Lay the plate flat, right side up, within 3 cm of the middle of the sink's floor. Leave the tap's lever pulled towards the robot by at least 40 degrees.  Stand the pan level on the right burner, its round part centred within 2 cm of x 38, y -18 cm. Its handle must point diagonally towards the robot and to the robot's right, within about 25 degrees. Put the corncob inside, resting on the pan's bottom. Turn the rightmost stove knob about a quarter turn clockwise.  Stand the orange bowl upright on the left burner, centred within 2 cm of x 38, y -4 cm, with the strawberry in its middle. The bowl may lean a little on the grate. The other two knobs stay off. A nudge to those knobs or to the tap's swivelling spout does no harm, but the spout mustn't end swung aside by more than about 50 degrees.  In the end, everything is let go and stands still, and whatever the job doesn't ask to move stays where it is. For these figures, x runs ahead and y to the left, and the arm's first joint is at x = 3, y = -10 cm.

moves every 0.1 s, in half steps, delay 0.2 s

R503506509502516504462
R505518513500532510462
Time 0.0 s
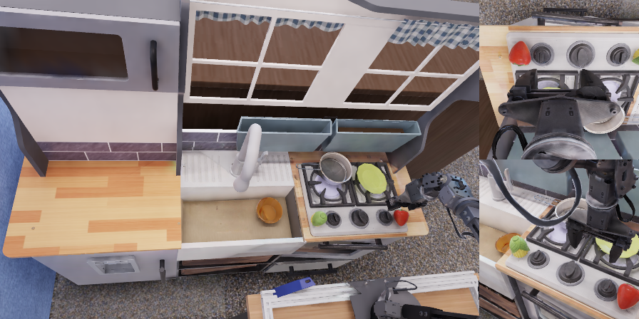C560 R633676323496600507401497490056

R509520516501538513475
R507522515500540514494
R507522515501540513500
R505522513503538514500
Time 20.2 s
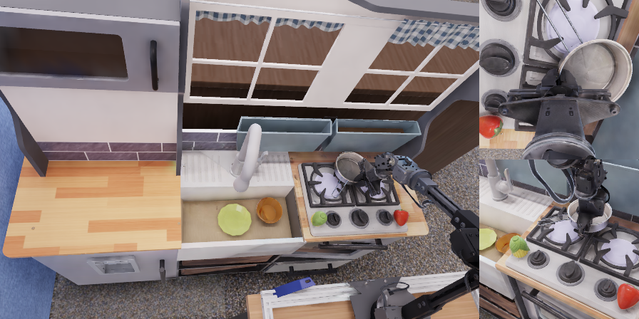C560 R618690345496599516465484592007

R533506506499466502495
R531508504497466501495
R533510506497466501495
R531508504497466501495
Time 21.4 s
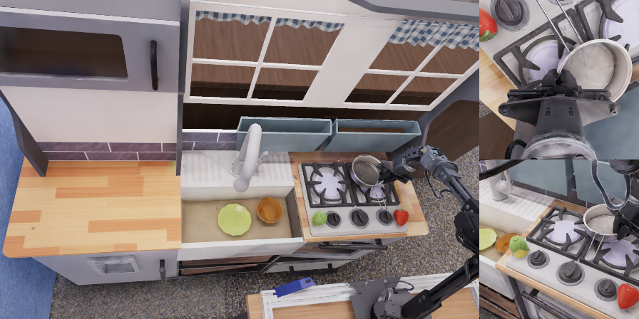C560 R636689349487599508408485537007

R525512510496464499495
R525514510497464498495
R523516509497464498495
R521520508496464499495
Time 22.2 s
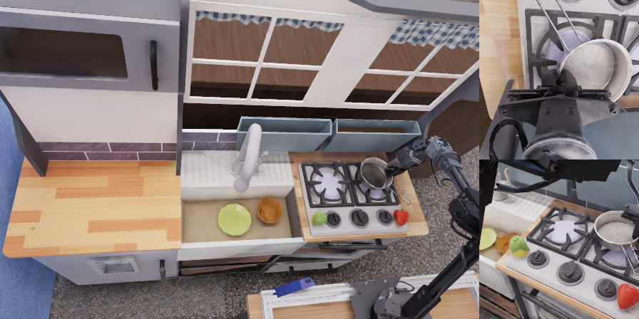C560 R643691354484599499403484484007

R510520500497490498495
R509520501497492498495
R509522501498492496495
R507520500498494496495
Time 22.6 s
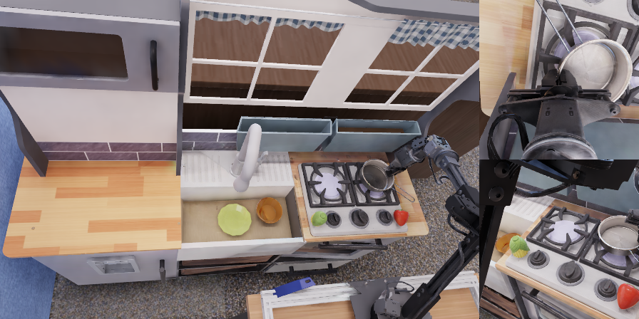C560 R644693356485599498406485471007

R503518495
R501522491494498498495
R501520491494498498525
R503516495497498498525
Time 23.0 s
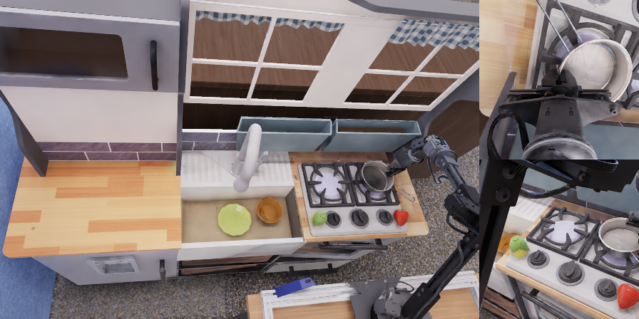C560 R645694356485599497406485468007

R503514495497498498518
R503512495
R505512496
R505514496
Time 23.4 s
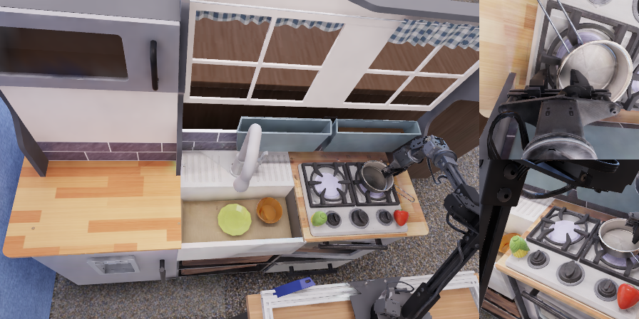C560 R645695356485599497407485468030

R501510498
R501506498
hold
hold
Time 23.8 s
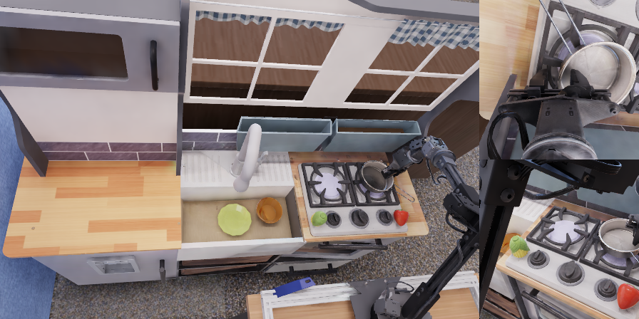C560 R645696355486599496407485467030

hold
R508452503500502500500
R513404506
R484430491502498497526
R456464479509492494526
R435492464505486496515
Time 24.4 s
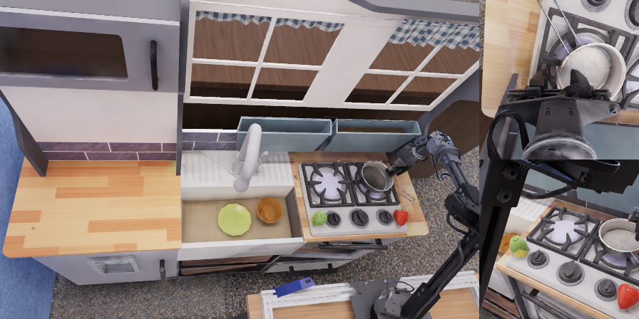C560 R646689355486599493407484467035

R444496476501488498500
R444490476502488497500
R441490469505488496500
R434490462505486496500
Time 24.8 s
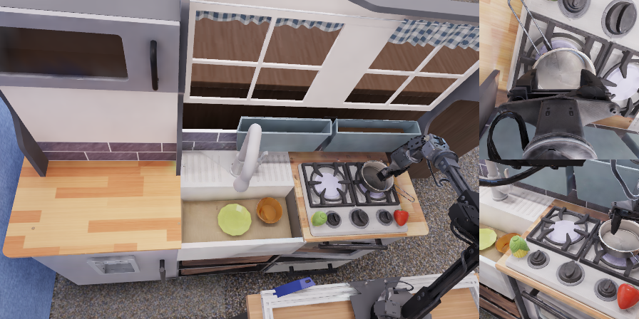C560 R637687349488599494409487460055

R453490477505490496500
R455490476505492496500
R446492470505490496500
R432492460505486496500
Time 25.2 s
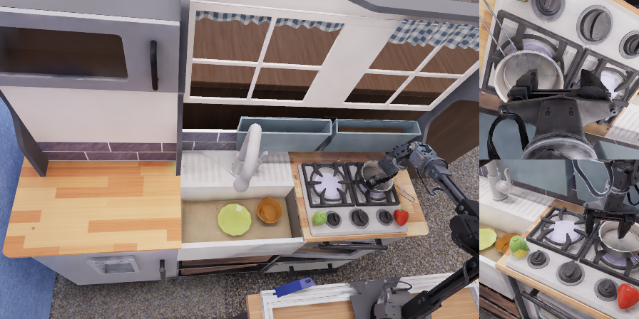C560 R627687343491600495412490453055

R453492477504490498500
R455492476504490498500
R446492470505490496500
R434492462505486496500
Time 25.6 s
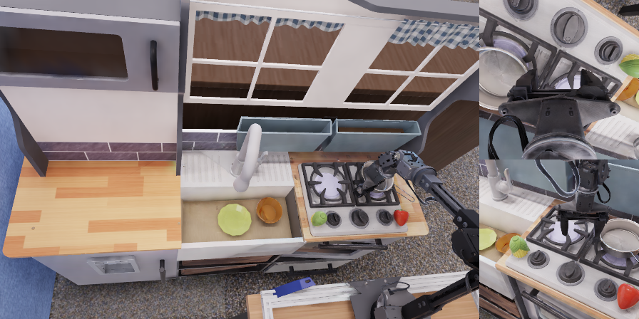C560 R617687337494600496416493446055

R451492476504488498500
R453492477504490498500
R446494470504490498500
R437494464504486498500
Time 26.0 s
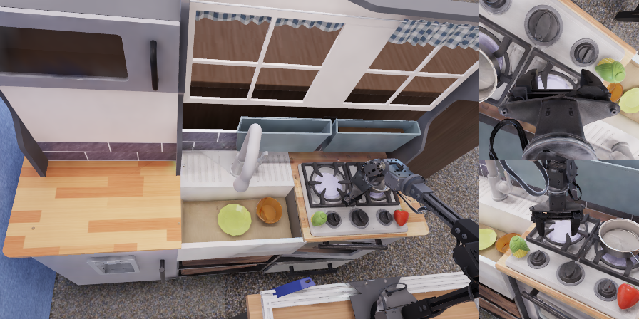C560 R607687331496600497420495440055

R454492475504488498500
R465498480504492498500
R466504482503494499500
R466504482503492499500
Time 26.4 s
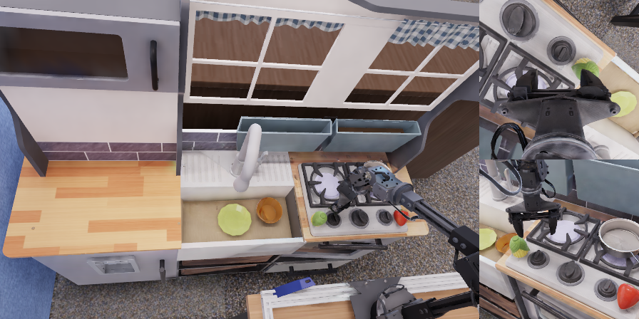C560 R598687326499600498424498435055

R473504483503494499500
R477502487
R481500489501498498500
R484500491501496498500
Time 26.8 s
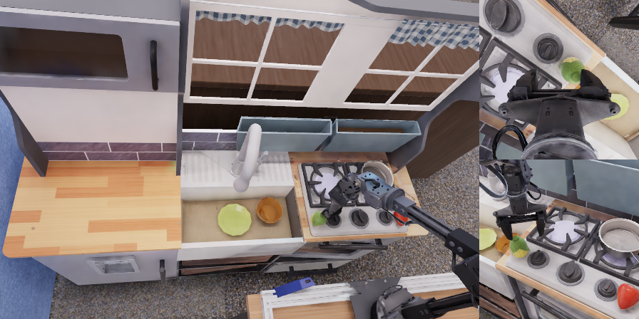C560 R593689322500600499427499432055

R484502491
R484502491
R485502490500498500500
R489500495
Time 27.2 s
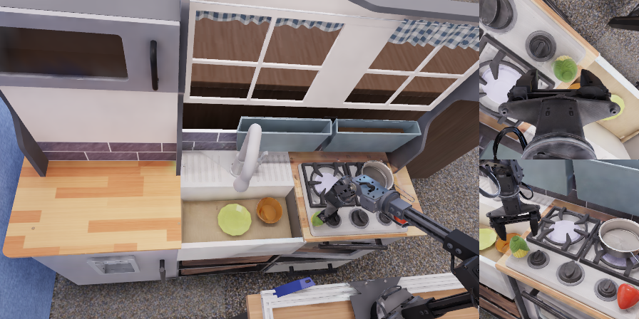C560 R590689321500600500428500430055

R494498498
R497498498
hold
R496498499
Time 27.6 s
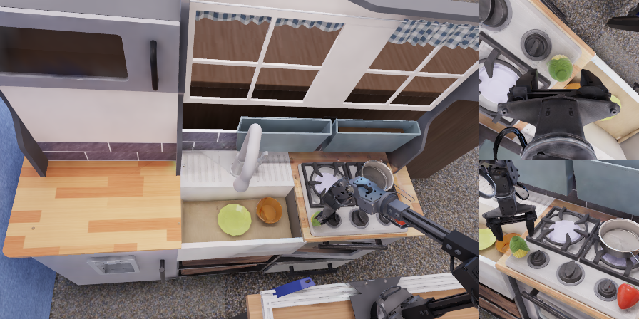C560 R589689320500600500429500429055

hold
hold
hold
R500514500
